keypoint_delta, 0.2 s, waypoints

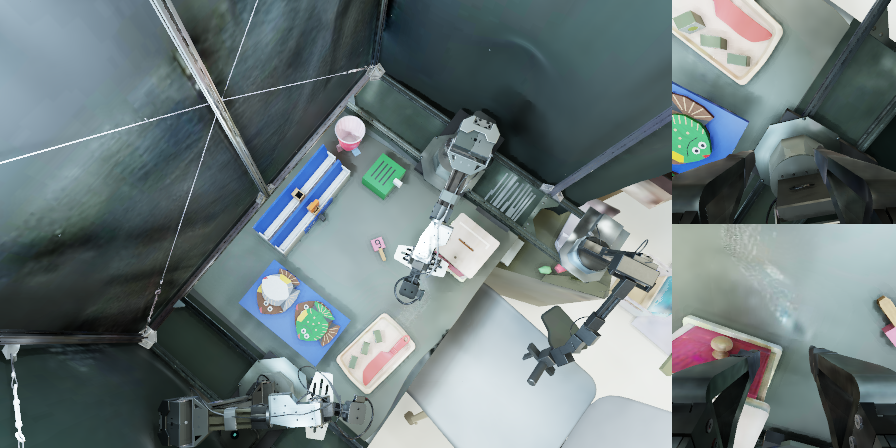R 252 1413 203, 15 99 4, -91 12 40, 39. L -55 1277 -172, 0 100 -1, -14 -1 -99, 52. Camera 1511, -1 97 22, 100 1 0

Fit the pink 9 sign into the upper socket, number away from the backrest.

R477501536508498477482503468 L500500500499500496501500504
